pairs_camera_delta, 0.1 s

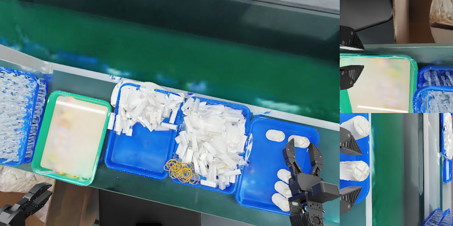R 449 106 778, 21 -81 55, 97 22 -6, 61. L -436 272 804, 26 -34 90, 17 -91 -39, 29. Camera 871, -7 -1 -100

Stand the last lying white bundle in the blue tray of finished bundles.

R: position x=-3 y=+3 z=-20 grip=+2 | L: grip=+1
